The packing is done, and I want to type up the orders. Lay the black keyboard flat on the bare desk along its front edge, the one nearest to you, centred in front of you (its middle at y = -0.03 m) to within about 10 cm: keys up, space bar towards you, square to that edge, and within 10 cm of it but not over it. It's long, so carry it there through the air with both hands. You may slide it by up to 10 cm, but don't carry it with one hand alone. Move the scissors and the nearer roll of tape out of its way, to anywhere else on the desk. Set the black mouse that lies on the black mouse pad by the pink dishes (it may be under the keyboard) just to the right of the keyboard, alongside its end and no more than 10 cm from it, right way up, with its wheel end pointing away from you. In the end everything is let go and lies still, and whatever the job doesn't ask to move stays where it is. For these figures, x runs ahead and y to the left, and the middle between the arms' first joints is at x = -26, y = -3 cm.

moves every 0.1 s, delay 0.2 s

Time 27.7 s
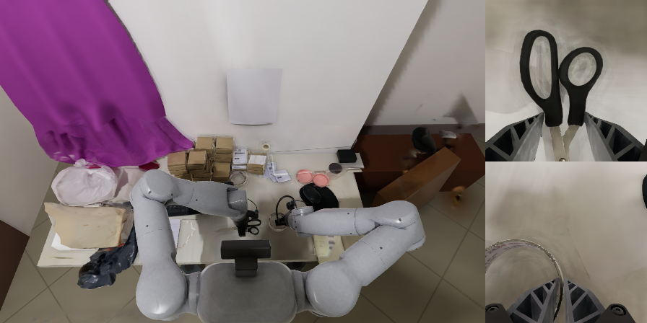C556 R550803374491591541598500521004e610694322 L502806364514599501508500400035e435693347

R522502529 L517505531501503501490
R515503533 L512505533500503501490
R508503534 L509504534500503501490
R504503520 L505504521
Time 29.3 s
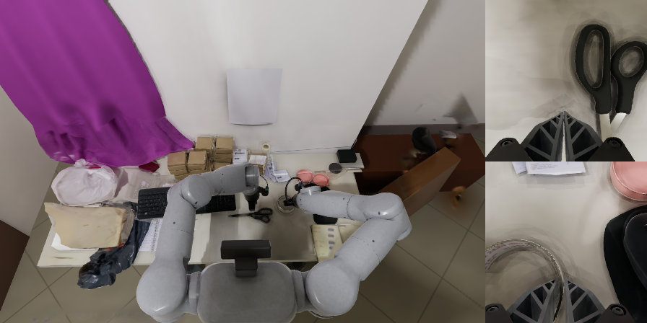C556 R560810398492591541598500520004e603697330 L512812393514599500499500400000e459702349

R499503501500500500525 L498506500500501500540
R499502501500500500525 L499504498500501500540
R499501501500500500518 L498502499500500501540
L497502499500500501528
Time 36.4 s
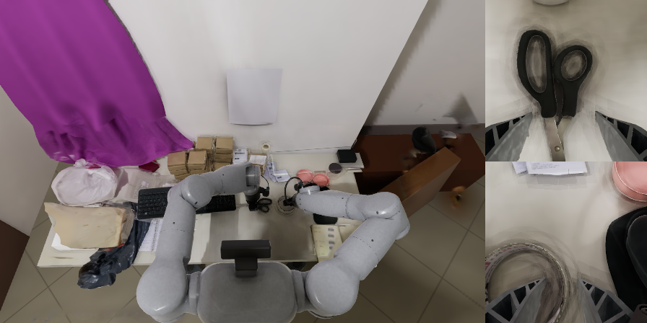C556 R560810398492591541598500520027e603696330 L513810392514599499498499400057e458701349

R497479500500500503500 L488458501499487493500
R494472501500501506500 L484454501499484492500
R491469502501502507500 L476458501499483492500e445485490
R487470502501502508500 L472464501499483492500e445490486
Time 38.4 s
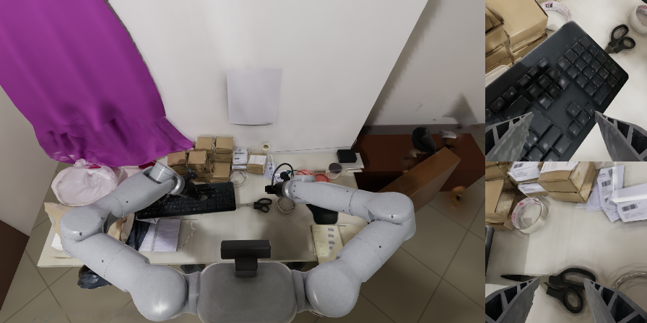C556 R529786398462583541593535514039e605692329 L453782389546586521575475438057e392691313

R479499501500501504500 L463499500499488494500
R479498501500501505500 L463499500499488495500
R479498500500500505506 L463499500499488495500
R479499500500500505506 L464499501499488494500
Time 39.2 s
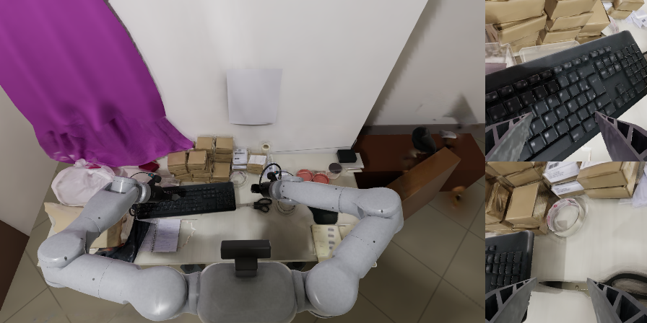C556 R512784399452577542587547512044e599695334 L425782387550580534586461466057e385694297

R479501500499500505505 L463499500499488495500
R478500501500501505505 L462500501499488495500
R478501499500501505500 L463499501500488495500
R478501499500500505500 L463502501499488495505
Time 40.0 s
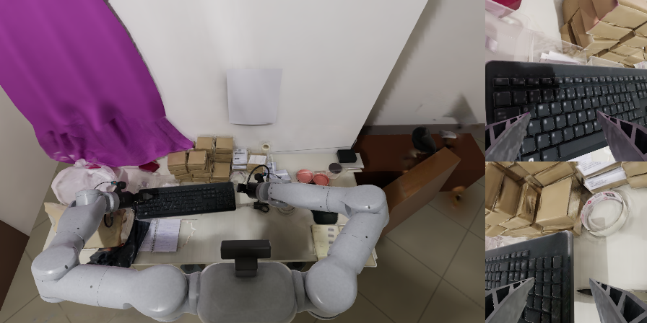C556 R496784399444571543581558510049e593700339 L397783386548574547586449494061e384697290

R493501500499500502500 L487505501500495498500
R493500500 L489505501500496498500
R495501499 L492504502
R495501499 L493503501500498499500
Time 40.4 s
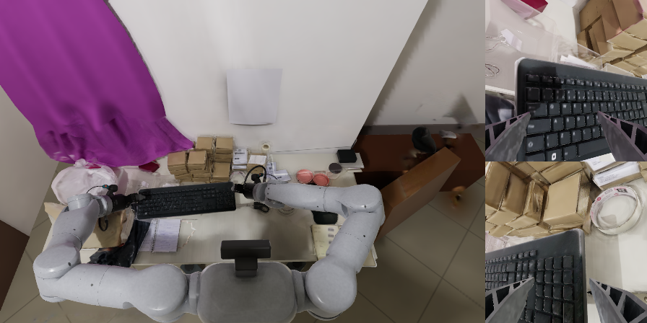C556 R493784399442569542579561509049e591701340 L391785386546573551584446502061e384697291

R497501500500501501500 L495502501
R497500500 L496501501500498499500
R497501500 L496501502
R497500500 L495501502500498499500
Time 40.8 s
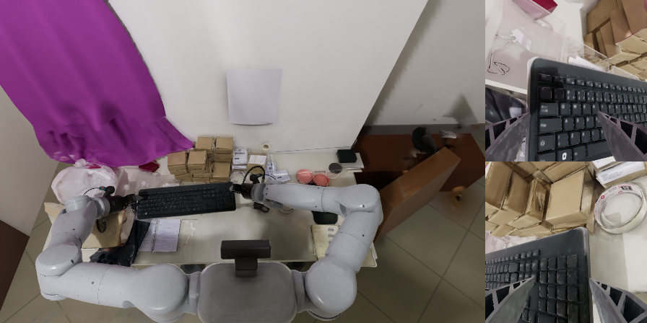C556 R491784398441569543578562509049e590702340 L388786385545573552583445505061e384698292

R497500500500500501500 L496501502
L498501501
hold
L501499502
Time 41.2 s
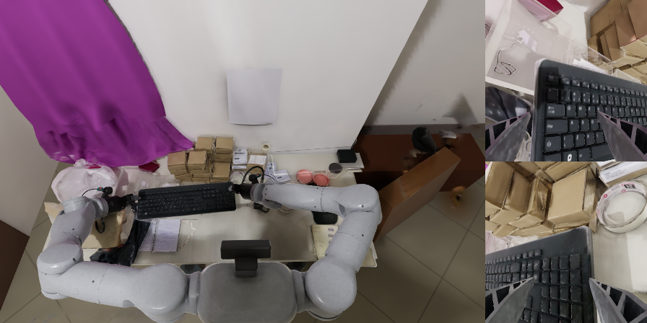C556 R490784398440568542578562509049e590703340 L386787385545572552582444507061e384698293

L501498502
L501498502
L501499502
hold
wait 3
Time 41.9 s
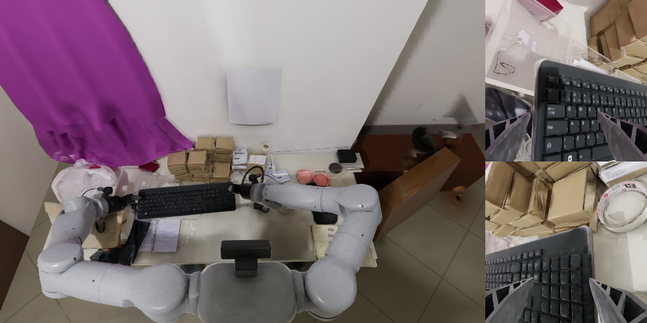C556 R490784398440568542578563509049e590703340 L386787386545572553582444507061e385698295

R501500490501501500500 L500499512498501501500
R501500480503502499500 L500499524496503502500
R501507475 L502501532496506503500
R500512478501501499500 L501506533495506504500
R500516488 L501514520496503503500
R498517493 L502520509498501502500
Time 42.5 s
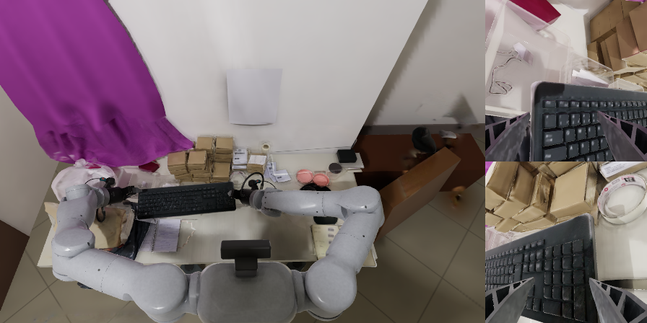C556 R490785393442567546578562509049e591704339 L386787395546575547584446505061e388700305

R497517498 L500522500
R497517499 L502520499
R497517499 L502519499
R497516499 L502519499
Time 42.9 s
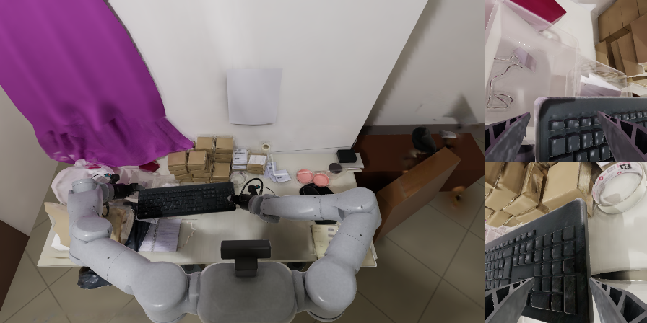C556 R489791391442567547578562509049e590707340 L386793400545577544585447505061e393705315

R496511499500499500495 L504512500500500500495
R496507499500499500495 L506506500500500500495
R496504499500500499488 L507502500500500500490
R496504499500500499490 L506501500500500500492
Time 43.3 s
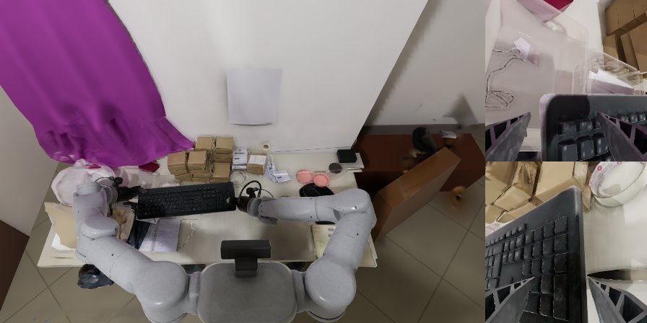C556 R488795391442567547578562509046e587710341 L387799400545577544585447505059e395709317

R495502499500499500477 L505498501500500500479
R493499498500499501481 L506498500500500500481
R493493497500499501486 L506495500500501500482
R493489497500499501486 L506491500500501499482
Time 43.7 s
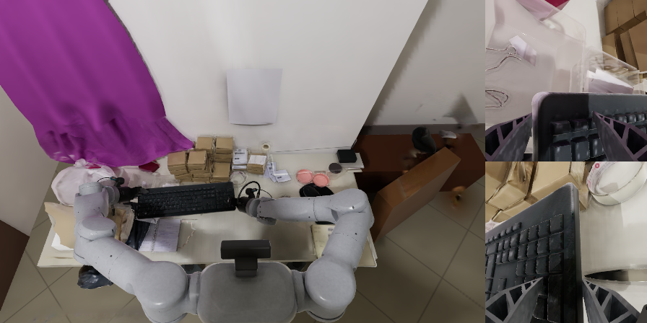C556 R487797391443567547579561508033e586710341 L389799400544578544585448505052e394708315

R494481498500498501486 L507484501
R496474498 L509478501
R498470498 L510473501
R499469497 L511472500
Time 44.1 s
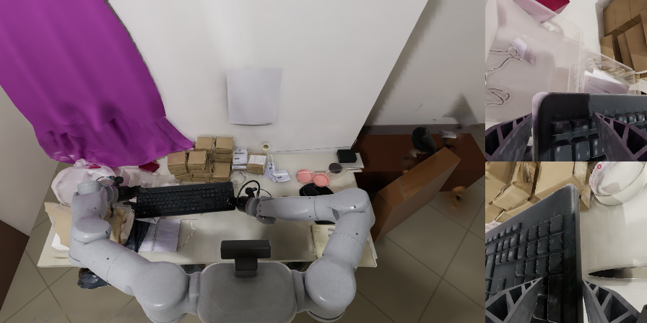C556 R487793390443568547579561507033e588708341 L388794399544578544586449506052e392704312

R497478498 L510481501e493495489
R496488499 L508491502e497501495
R495494498 L508498501
R495495497 L508500500
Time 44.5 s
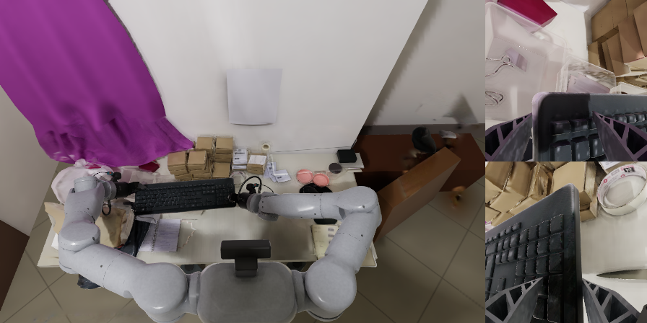C556 R488786390443568547579561508033e590705340 L389787399544578545586449506052e389700308

R495495497 L508499500
R495495498 L507499500
R495495498 L507499501
R495495498 L507499501
R501495493 L516499496
R508496487501499501490 L525498492499502499490
R516495481 L535497487
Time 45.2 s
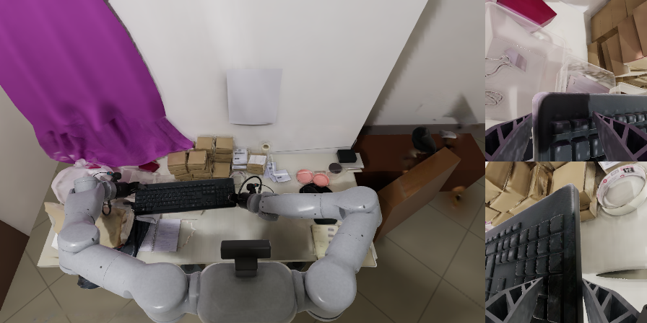C556 R489786390443568547579561508033e591705339 L390788399544578545586449506052e389701307

R520495477501499502490 L541496484500503499490
R517494479 L537496485501503498490
R517494479500499502490 L538496485501503498490
R520494478 L541497484500503498490
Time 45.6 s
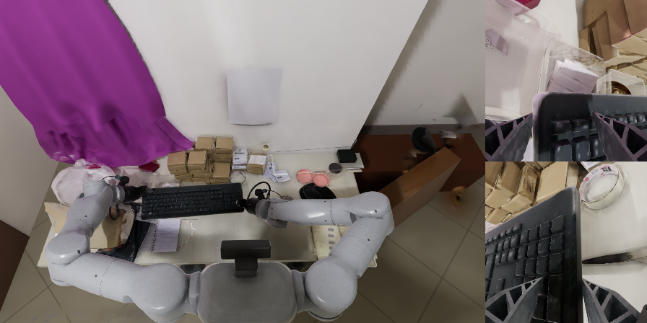C556 R498787384444568548579561506033e599704334 L399788393542579544587450506052e386699299

R522495477501499503490 L543497482500504498490
R522495476501499503490 L543497481500504498490
R523496475 L543498480499504498490
R523496476 L543499480499503498490
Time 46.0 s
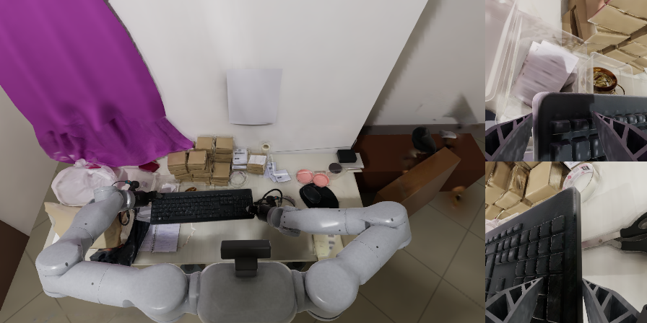C556 R511788375444568548579561505033e608702323 L412788387542580543587451505052e384697292

R523497477500499503490 L543500480500503498490
R522498476 L542501480500503498490
R522499475500499503490 L541502478499503498490
R522500475 L541503478499503498490
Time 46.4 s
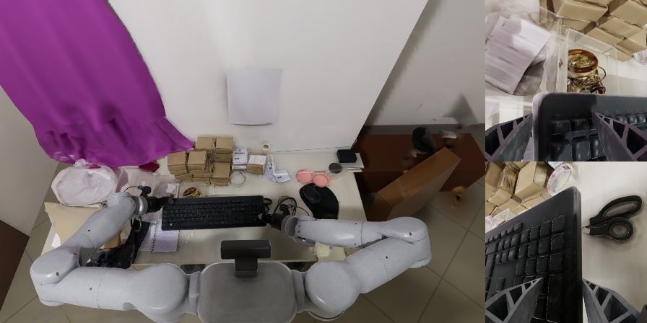C556 R522789369444567549579562504033e616700312 L423789382542580543587452504052e383697288

R522501475500500502490 L540504478499503498490
R521502476 L538505478499503498490
R518508477 L535512478499503498490
R517515478499500503490 L533518478498503499490
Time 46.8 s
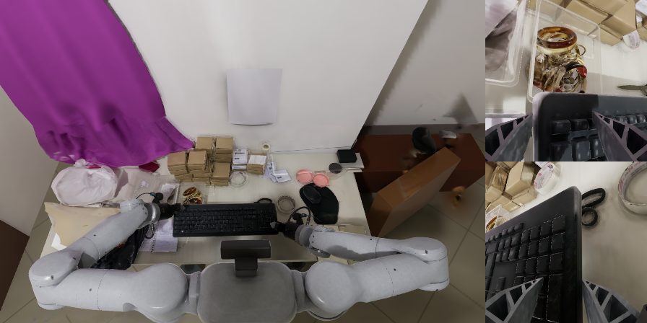C556 R535792360445567549578562504032e621699297 L437791374542580542588452503052e383698287

R512514481 L528517481498503499490
R507517486 L522520484499503498490
R503520490 L517523487499503498490
R500519490 L514523487498503499490e503512508
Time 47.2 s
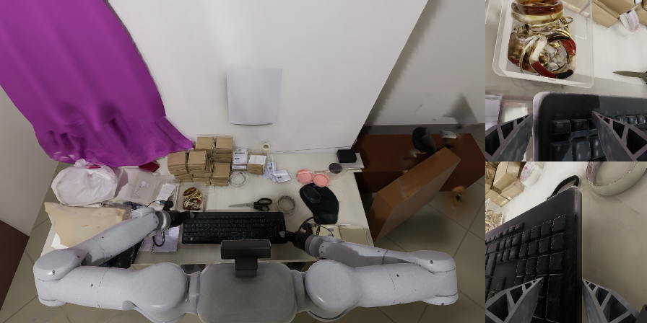C556 R543799354444566550577563502032e622699291 L445798370543580542588452502051e384699290

R497515493 L510519490e502512505
R495512496 L508517491
R493507498 L506511493
R493504499 L506509495
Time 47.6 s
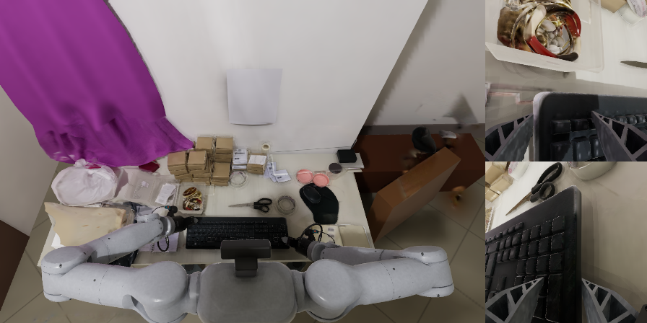C556 R545806351444567549577563502032e621701295 L447805368543580541588452501051e384702292

R494504500 L507509495
R494502500 L507507495
R495499500501498502514 L504504495499502499514
R497497500501498502507 L502502496499502499507
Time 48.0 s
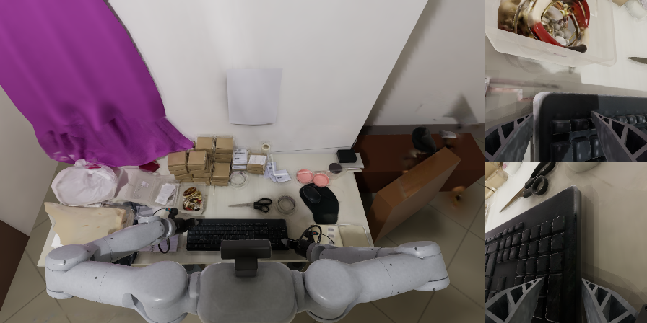C556 R545809351444567549578563502032e621702298 L447809367544580541588452502051e385704294

R498498500 L502501496
R503497500500500500511 L497498499500500500509
R506494500500500500513 L494495499500500500510
R505495500500500500508 L495496500500500500506
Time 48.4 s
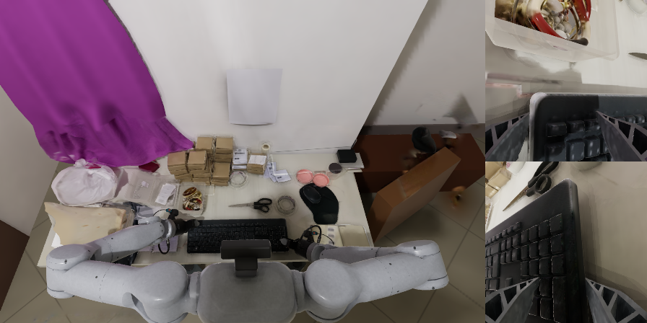C556 R544809351442566549576564503042e620702299 L447809366545580540587451501060e385704294

R502497500 L498497501
hold
hold
hold
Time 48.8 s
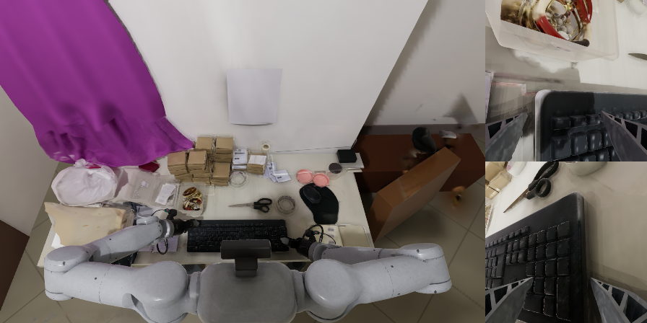C556 R546808351442566549576564503051e621701295 L446809366545580540587451501067e384703293

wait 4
R505489502500499499500 L498496500
R510478503 L497493500
R516474517499497494507 L495489501
R518476527498493490507 L494487501
R512478528500493492500 L494489501
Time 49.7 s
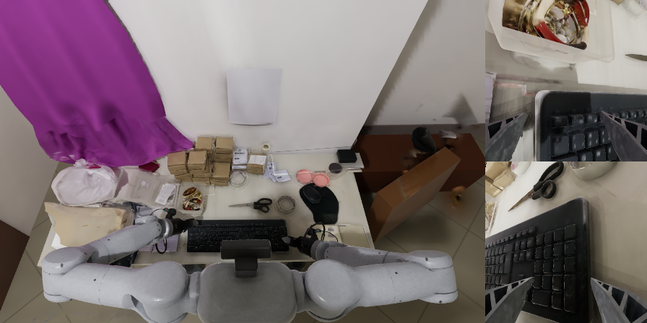C556 R548803351443569545578562504053e622699290 L445806366545580539587451501067e384702291

R513482528499493491500 L494489501
R517485529497491489500 L493487500
R513486527499493492500 L494489501
R513490527499493491508 L494490502
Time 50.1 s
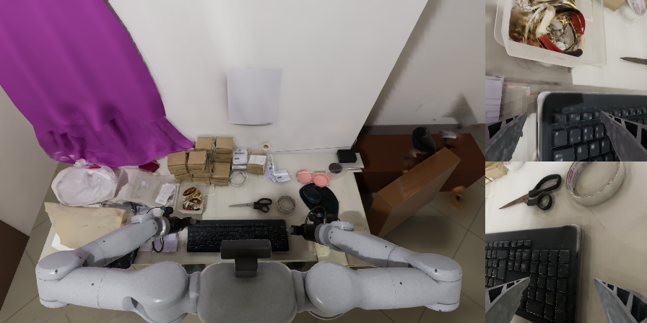C556 R553797359448578535585551511058e623697288 L443802365545580539587451501067e383700288

R517493529497490489508 L494488501
R512492527499492492500 L495490501
R513496527498493491500 L495490501
R517501528496491489500 L494489500
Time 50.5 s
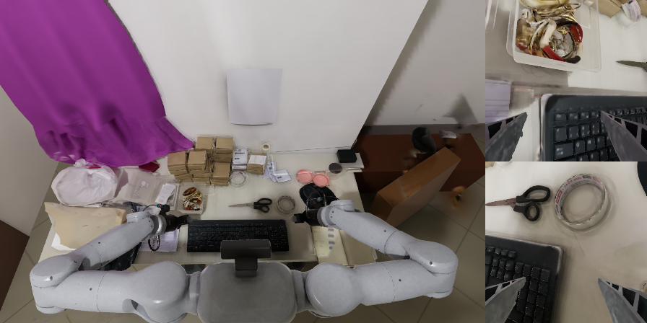C556 R559793371456586526590539521065e621696297 L440797366545580540587451501067e383698284

R514499528498492491500 L495490501
R513501527498492491507 L496490501
R517503529497490489508 L495488500
R514502527498492491505 L495489501
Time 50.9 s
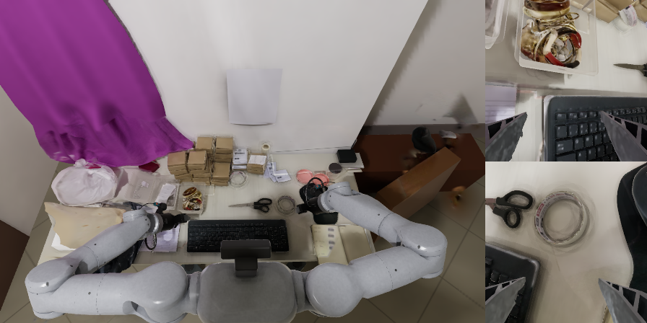C556 R565793379465592518591529528066e618694307 L438794366545580539587451501067e383697282

R513502527497492491505 L495490501
R517504529496490489500 L495489501
R514503526497492491500e476489536 L495490501
R512503524497493491500e474488534 L496492501
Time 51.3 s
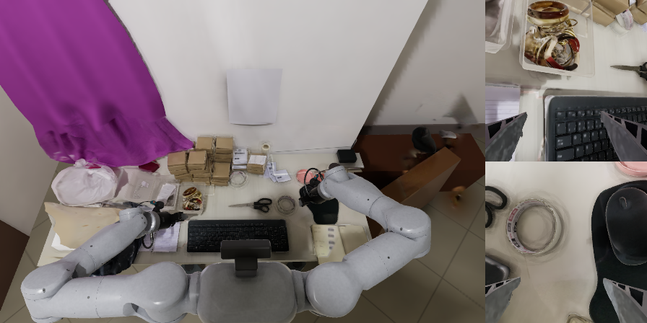C556 R572795389476597510590518539075e612693319 L436789365545580539587451501067e383696279

R515502525498492490500 L498494500
R512501524498493492500 L498494500
R509502516498495494500 L499496500
R507503512498496495507e479496519 L499498501
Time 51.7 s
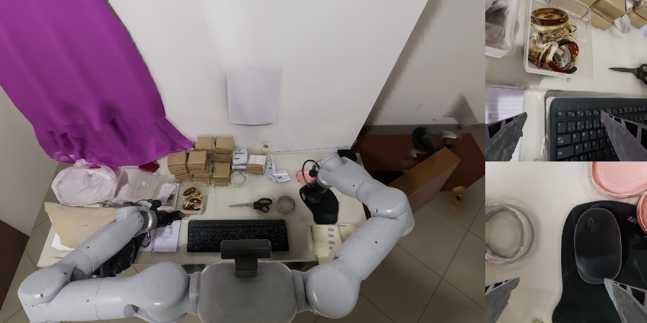C556 R578796398488599505587508548076e602690331 L435787366545580540587451501067e383695277

R506503510498496495507e479495518
R506501512499496495500
R503500511500497497500
R503501508500498498500
